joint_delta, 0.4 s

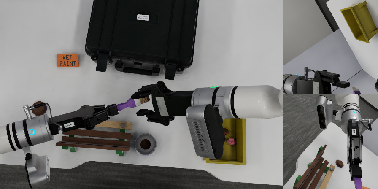R joints 46 80 -150 -80 -42 -32 52, 315 19 224, 3 81 -59, 77 36 53, 35. L joints -8 -105 106 45 -134 -76 -106, 299 83 204, 38 -92 -10, 45 28 -85, 10. Camera 156 3 975, 23 2 -97, 10 -99 0

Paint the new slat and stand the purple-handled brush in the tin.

R486460508479508488498501 L500500500500500500500490
